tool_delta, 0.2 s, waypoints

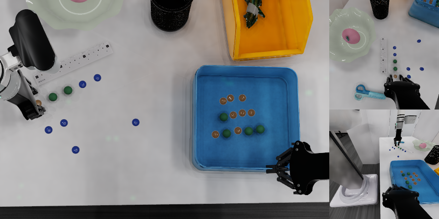R 218 799 71, -67 74 2, 2 -1 100, 3. L -217 825 200, 10 99 4, 43 -1 -90, 27. Camera 850, 3 98 22, 100 -3 0

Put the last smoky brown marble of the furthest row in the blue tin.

R500500500500500500497 L499501510500500500499
